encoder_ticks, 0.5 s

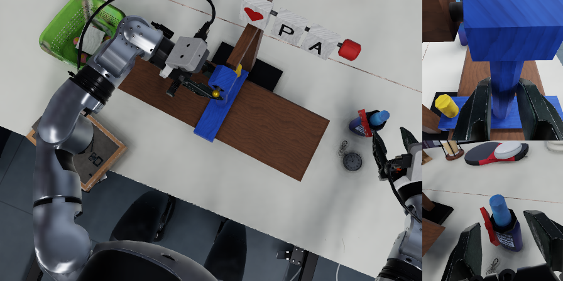R joints -43 -78 43 32 71 -3 38, 388 -279 138, 82 46 -34, 50 -87 0, 45. L joints -79 44 -54 42 -52 4 -80, 341 29 172, -9 -93 -37, -100 10 -1, 20. Camera 133 -37 833, 18 7 -98, 37 -93 0
1557,1164,2540,2411,2860,2012,2485,45,1148,2554,1428,2531,1452,2098,1133,20

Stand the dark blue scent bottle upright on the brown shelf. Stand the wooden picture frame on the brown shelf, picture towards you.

1557,1164,2540,2411,2860,2012,2485,45,1146,2553,1424,2528,1455,2099,1133,42
